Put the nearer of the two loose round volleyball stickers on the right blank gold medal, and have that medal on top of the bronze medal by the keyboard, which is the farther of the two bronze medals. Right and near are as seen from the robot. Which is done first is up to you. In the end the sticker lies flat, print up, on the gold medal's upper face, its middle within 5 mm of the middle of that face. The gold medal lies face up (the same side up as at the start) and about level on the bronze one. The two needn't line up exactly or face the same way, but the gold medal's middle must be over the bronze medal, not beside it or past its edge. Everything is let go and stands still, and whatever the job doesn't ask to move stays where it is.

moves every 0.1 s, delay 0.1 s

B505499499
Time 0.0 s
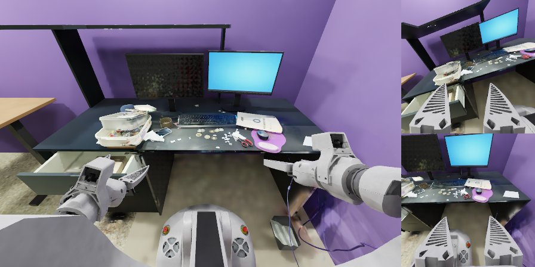C536 R572599340497563578600504501118e617562208 L438596339497536593595531491119e459560176 E500536

B510498500
B515497500
B519496500
B520495500
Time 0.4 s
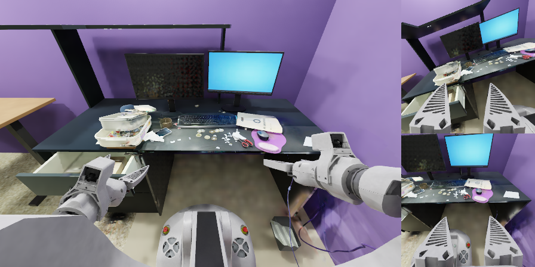C536 R573597345497563578600503501118e618560212 L439594343497536593595531491119e460559181 E500536

B521495500
B521494500
B521494500
B521494500
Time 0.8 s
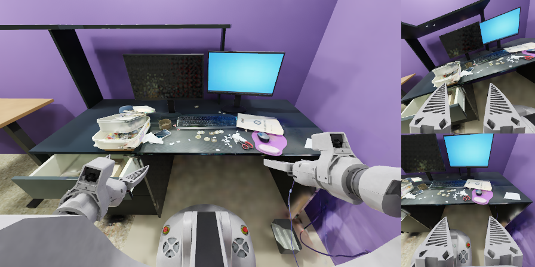C536 R572597340497563578600503501118e617560207 L438594339497536593595531491119e459558176 E500536

B521494500
B521494500
B521494500
B521494500
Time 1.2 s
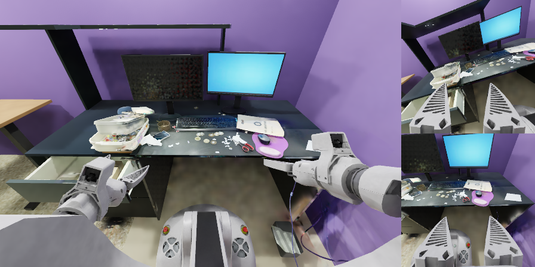C536 R571601343496563578600504502118e618564211 L437598341496536593595531492119e459563178 E500536

B521494500
B521494500
B521494500
B521494500
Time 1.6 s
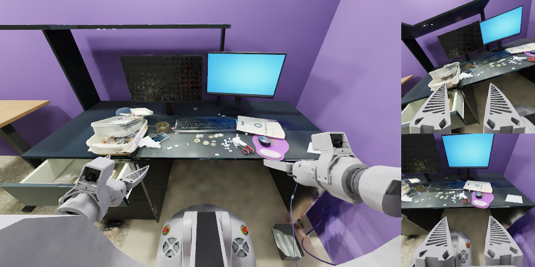C537 R570601342497563578600504502118e616564210 L436598340496536593595531492119e458562177 E500536

B521494500
B521494500
B522494500
B522494500
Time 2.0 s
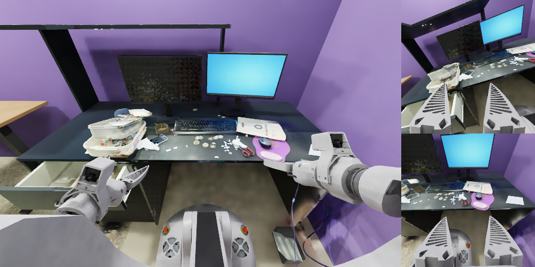C535 R572597344497563578600504501118e618560212 L438594342497536593595531491119e459559179 E500536

B522494500
B521493500
B521493500
B521493500
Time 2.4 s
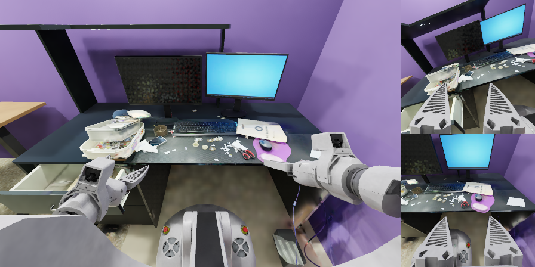C536 R574598339497563578600504501118e620561206 L440595337497536593595531491119e461559175 E500536

B521494500
B521494500
B521494500
B521494500
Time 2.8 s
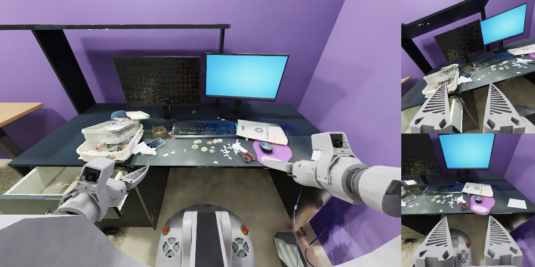C536 R571598342495563578600504503118e620561210 L437595337495536593595531493119e462559175 E500536

B521494500
B521494500
B521494500
B521494500
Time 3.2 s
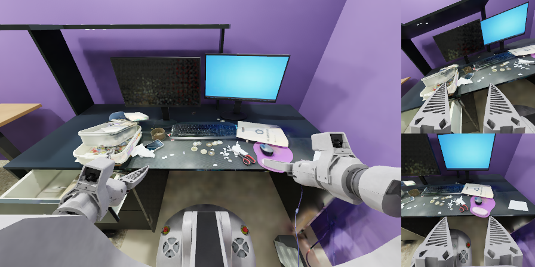C536 R572598341497563578600504501118e618561209 L438595340497536593595531491119e459559177 E500536

B521494500
B521494500
B521494500
B521494500
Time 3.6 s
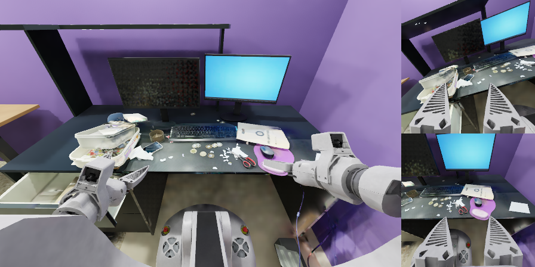C536 R570598346497563578600504501118e616561213 L436595345497536593595531491119e457560182 E500536

B521494500
B521494500
B522494500
B522493500
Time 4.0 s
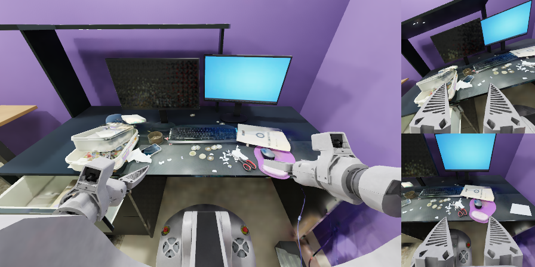C536 R567596339497563578600504502118e614560207 L433594337496536593595531492119e455558174 E500536

B522493500
B521493500
B521494500
B521494500
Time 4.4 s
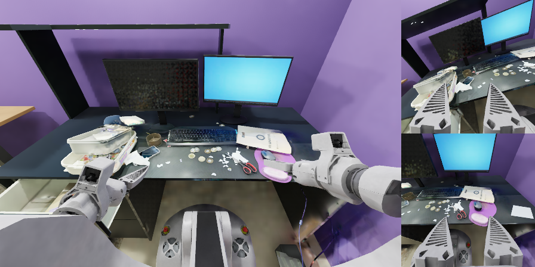C536 R572597342497563578600504501118e618560209 L438594340497536593595531491119e459558177 E500536

B521494500
B521494500
B521494500
B521494500
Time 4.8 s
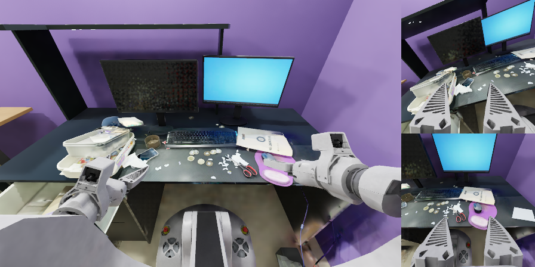C537 R569601342496563578600504502118e616564210 L435598339496536593595531492119e458562176 E500536

B521494500
B521494500
B521494500
B521494500
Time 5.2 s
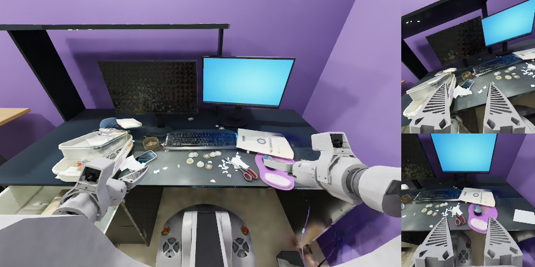C536 R573598342497563578600504501118e619561209 L439595339496536593595531492119e460559177 E500536

B521494500
B521494500
B521494500
B521493500
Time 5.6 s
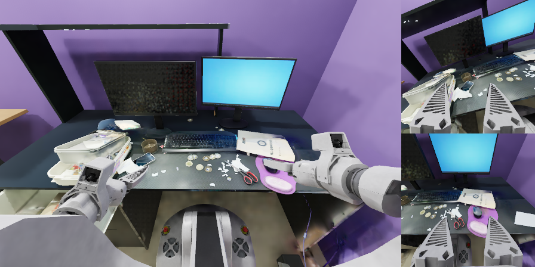C536 R570600342497563578600504501118e615563209 L436597340497536593595531491119e457562178 E500536

B521493500
B522493500
B522494500
B522494500
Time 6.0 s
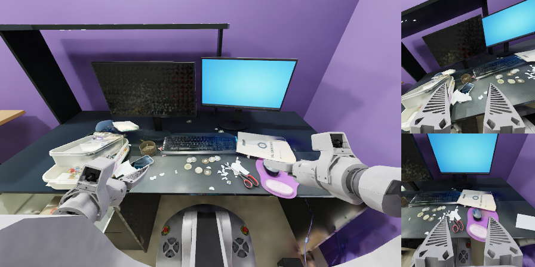C536 R575598341497563578600504501118e620561209 L441595340497536593595531491119e462560177 E500536

B521494500
B516495500
B511496500
B507497500
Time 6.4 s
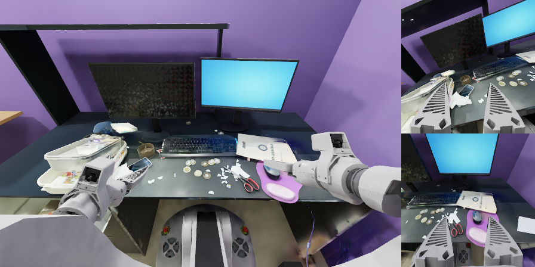C536 R571598345496563578600504502118e618561212 L437595342496536593595531492119e459559179 E500536

hold
hold
hold
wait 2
R495500500501483514460 L506502502497507505460
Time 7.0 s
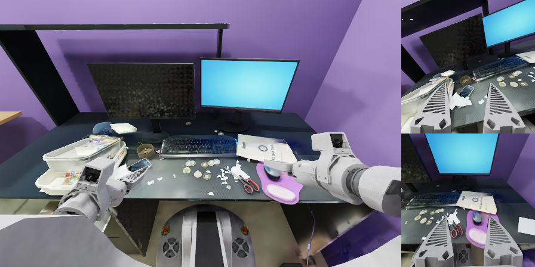C536 R570595345493562578600505504109e617558211 L438593341497537593594532490110e454559180 E500536

R491499501502466528460 L512505504495514510460
R495503498500460530460e495496487 L519506509491524516460e426534524
R497504491498463527460e505493500 L514503508494518512469e441525521
R495502488497458528462 L517499512494521515478
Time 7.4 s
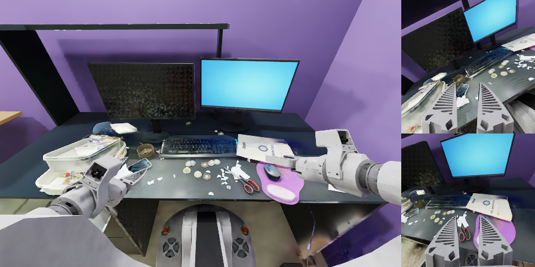C536 R562599346462556574593524529036e613562207 L441600342515548586581545461045e433570186 E500536

R498501485496462523485e523489530 L512503507495515510500
R495498488497459521500e533485552 L515501512494521514500
R492495492498456519500e538481573 L523509511489529519500
R489497496499457514500e537477585 L524507517489534524500
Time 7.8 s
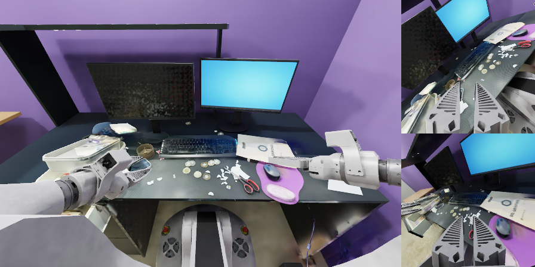C536 R561595347426545550567543561028e624553225 L453600346530564570552551431043e410568211 E500536

R490497501500459508500e532472591 L522505519490535525500e408464614
R493497507502467500500e523468584 L522507519488536525500e419432620
R497492516505477493500 L520509517486537527500e440407627
R490492514503484491500 L514507521485537528500e468393634
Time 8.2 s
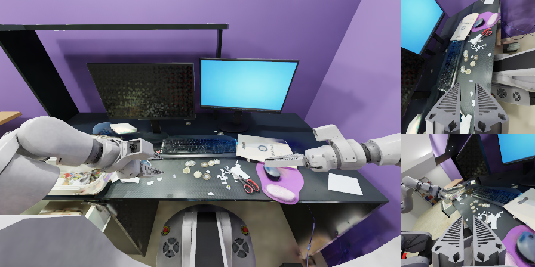C536 R556598346411544515536546581028e631545249 L467607348537584539499542409043e386555250 E500536

R489493513501487489500 L508503526484537528500e496381638
R489488517500489488500 L509502529480542528500e525367648
R487487519498490485500e489522551 L508503531474548532500e560347662
R484487521495490482500e482526564 L504504534470555536500e602326669
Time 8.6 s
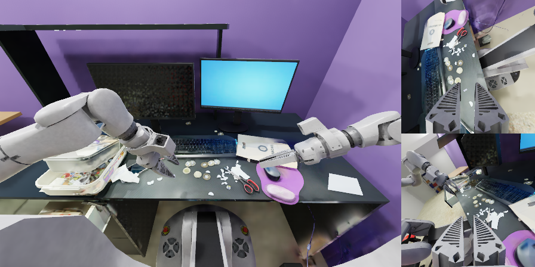C536 R554601347418557502533546583028e630544265 L480612349537592516467529410043e387538283 E500536

R480487523492491480500e476519576 L498505538468562541500e650318669
R486489522490493477500e477498580 L487506544474555541500e655327648
R494490521489494474500e480474579 L471506555482545541500e655337623
R504491518490496472500e483457571 L455507569494534541500e645348594
